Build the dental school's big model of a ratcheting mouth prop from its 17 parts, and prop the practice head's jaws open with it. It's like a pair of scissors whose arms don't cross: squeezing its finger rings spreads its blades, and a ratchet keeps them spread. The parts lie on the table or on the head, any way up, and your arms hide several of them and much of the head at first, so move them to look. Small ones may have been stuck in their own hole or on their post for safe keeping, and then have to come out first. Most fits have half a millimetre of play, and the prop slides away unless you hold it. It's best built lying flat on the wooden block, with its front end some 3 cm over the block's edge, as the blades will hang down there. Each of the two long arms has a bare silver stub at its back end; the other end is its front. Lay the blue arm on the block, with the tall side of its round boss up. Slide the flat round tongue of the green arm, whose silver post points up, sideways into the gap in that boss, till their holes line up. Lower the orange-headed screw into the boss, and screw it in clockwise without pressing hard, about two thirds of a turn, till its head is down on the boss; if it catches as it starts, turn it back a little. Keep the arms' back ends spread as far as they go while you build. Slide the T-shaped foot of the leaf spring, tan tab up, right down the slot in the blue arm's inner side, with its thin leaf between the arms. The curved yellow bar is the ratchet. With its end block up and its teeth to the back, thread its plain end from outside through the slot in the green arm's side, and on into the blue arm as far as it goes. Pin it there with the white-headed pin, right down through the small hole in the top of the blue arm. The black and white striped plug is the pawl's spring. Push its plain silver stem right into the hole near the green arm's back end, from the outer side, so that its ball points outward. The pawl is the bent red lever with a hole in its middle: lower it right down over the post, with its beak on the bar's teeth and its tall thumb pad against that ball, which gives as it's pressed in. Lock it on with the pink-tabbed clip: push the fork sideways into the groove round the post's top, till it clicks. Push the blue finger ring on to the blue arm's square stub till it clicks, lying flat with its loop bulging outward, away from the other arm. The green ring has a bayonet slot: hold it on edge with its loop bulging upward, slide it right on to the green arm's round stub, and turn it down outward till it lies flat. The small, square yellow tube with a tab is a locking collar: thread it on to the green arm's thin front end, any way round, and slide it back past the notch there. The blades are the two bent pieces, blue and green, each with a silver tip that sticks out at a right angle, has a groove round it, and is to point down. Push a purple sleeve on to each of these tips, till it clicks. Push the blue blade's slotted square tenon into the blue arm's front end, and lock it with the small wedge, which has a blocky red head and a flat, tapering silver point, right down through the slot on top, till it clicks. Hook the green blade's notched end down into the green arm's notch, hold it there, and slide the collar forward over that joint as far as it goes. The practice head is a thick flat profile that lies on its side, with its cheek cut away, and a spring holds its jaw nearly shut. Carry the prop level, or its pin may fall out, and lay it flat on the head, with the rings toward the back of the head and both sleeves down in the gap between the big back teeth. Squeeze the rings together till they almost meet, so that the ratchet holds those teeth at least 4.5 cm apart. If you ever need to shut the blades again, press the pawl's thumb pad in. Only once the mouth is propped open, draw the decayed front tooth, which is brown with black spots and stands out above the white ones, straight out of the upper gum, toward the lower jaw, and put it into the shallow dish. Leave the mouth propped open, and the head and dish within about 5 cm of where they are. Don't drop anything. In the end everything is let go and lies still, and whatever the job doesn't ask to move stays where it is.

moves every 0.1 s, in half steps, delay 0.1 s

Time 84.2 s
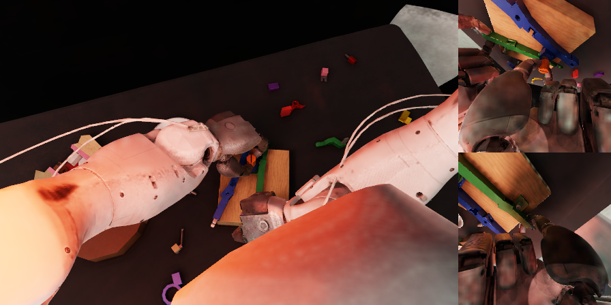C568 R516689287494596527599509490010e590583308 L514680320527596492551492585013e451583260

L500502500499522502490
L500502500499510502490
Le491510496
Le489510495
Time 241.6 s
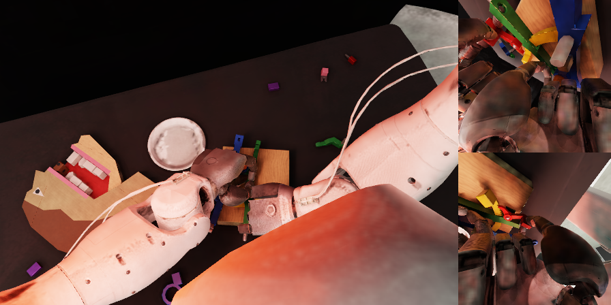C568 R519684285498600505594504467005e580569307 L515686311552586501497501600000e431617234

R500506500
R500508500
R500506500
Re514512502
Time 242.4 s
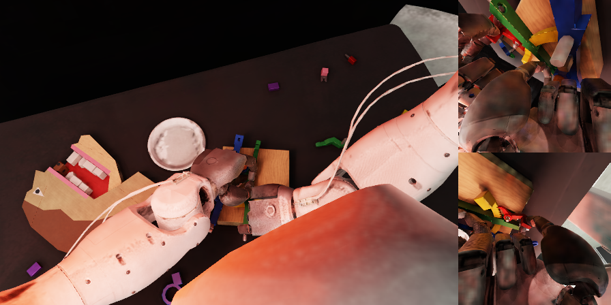C568 R519685285498600505594504467005e583571308 L515686311551586501496501600000e431617234

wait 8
R502500501 L498502499499496502500
R505500502500496500498 L500502500
R504500502 L500504500500496500500
R505500502500496500498e517506501 L499504502500494500500
R508500501500494500498e522508501 L499502502499494502500
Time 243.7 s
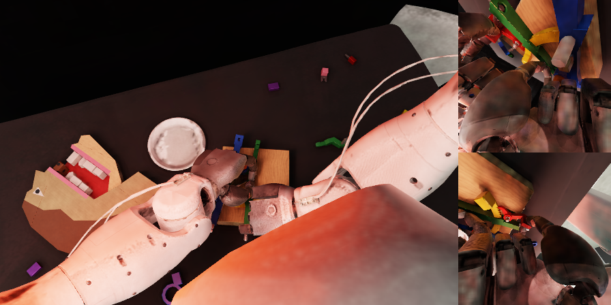C568 R520685285498600505595504470005e584571308 L515686311552586503494500600000e431617234

R506500501
R502500501
hold
hold
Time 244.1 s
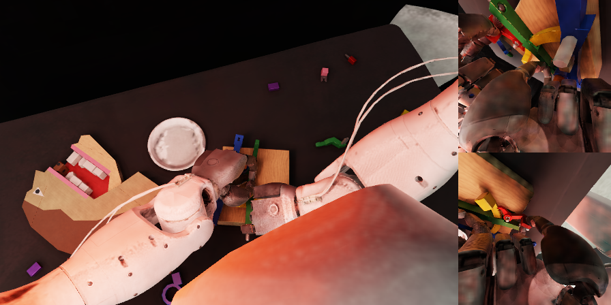C568 R521685285498600505596504471005e586572308 L515686311551586503493500600000e431617234

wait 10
R500500500500500500514
R500500500500500500513
R500500500500500500508
hold
hold
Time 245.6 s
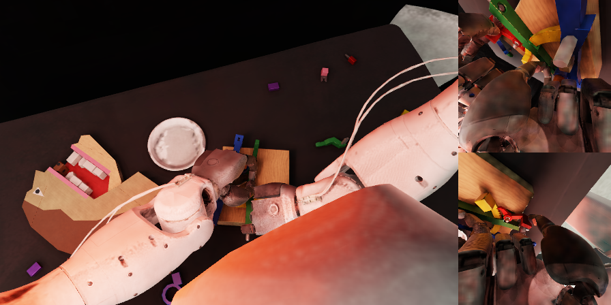C568 R521685285498600505596504471013e587571307 L515686311551586503493500600000e431617234

hold
R501486507
R504472515
R509452524502502501514
R512436527502502501514
R513426530504500500508
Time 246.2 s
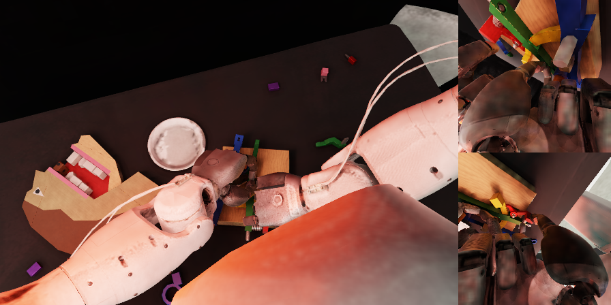C568 R522676290498600506596504471025e591564305 L515686311551586503493500600000e431617234

R512422532507500499500
R513442534507500499500
R513464534507500499500e537478482
R521492547510500498500e526496492
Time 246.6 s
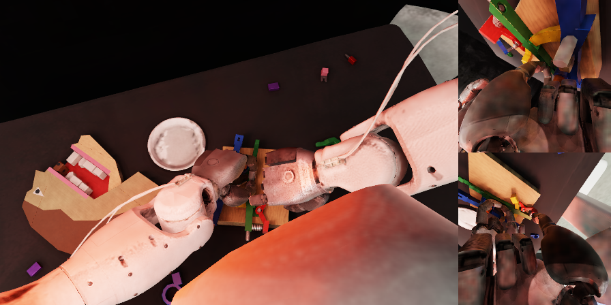C568 R526664298499599512596504471026e599555301 L515686311551586503493500600000e431617234

R526510560512500497500
R534522579515500496500
R538530594518500495500
R542534600520500496500
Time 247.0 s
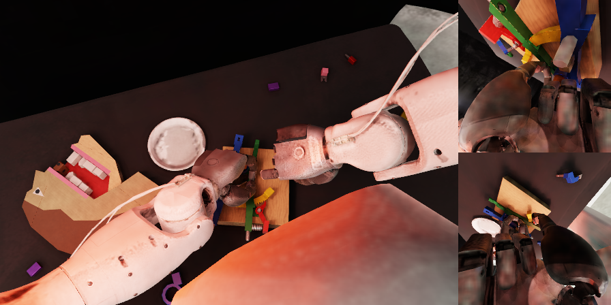C568 R532668314502597523596504472026e602556300 L515686311551586503493500600000e431617234

R544532601520500496500
R546532602520500494500
R545534604520500494500
R545534604520500496500
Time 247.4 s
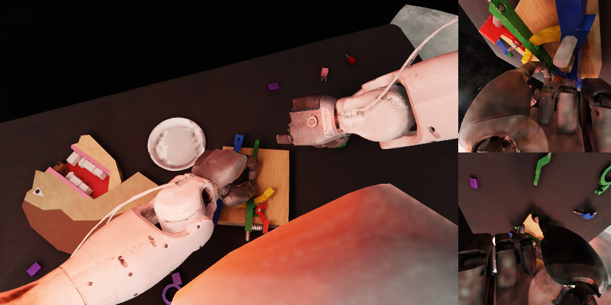C568 R542675337506593538596505472026e601561303 L515686311551586503493500600000e431617234

R546534602521498497500
R545534604522498495500
R543536603520500494500
R544536601520500494500
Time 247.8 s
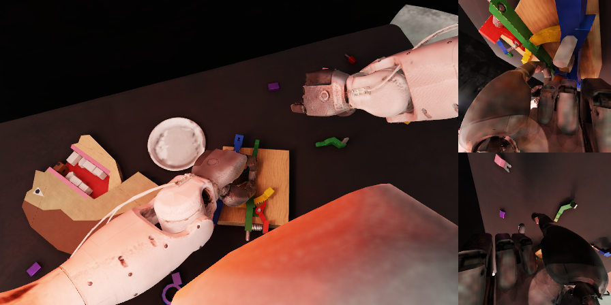C568 R552682360509585552596506474026e598570306 L515686311551586503493500600000e431617234

R544534601520500494500
R538530590518500495500
R532528578515500496500
R524522559512498499500
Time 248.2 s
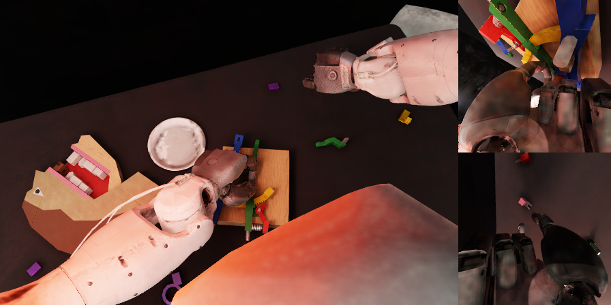C568 R561688380513576563596505474026e594581308 L515686311551586503493500600000e431617234

R518516543509498500500
R508510521e481520502
R498504504e484502501
R496498500
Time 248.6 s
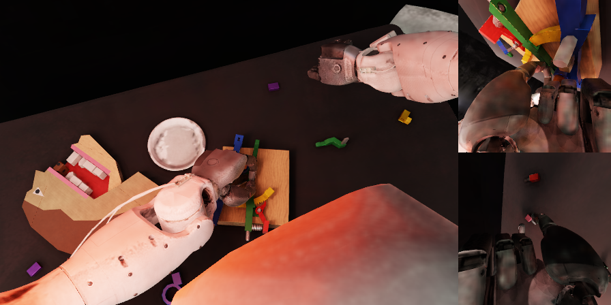C568 R563691385512574566597506475026e591588308 L515686311551586503493500600000e431617234

hold
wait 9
R499512502
R498524505
R497524503
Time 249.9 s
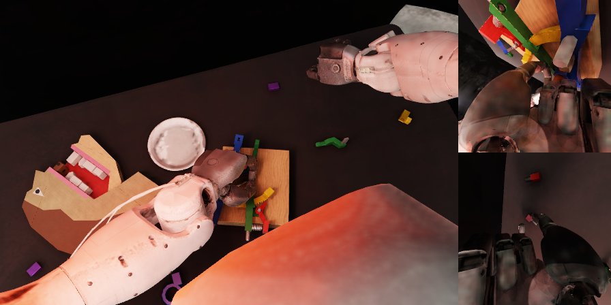C568 R563693386512574567597506475026e590590308 L515686311551586503493500600000e431617234

R498520504
R501520507
R500520504
R499514502
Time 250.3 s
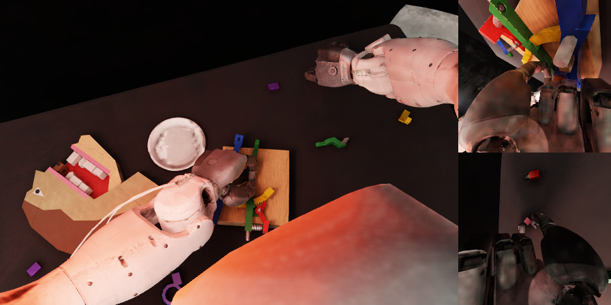C568 R563697388512574567597506475026e589595307 L515686311551586503493500600000e431617234

R501510503
R501510503501500498472
R500510500501500498472
R500506500500500500492
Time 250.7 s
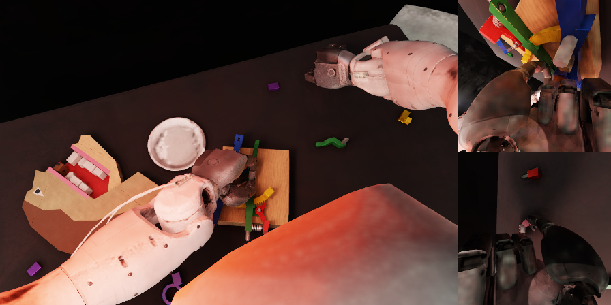C568 R563698388513573567597506475009e588598307 L515686311551586503493500600000e431617234

R501504498498500499493
R500504496498500499493
R500504496498500499493
R502490496
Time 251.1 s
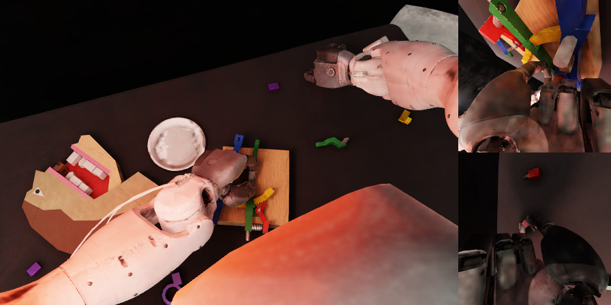C568 R563698388512573567597506475009e588597307 L515686311551586503493500600000e431617234

R502478496
R501484503
R501484503
R503476499
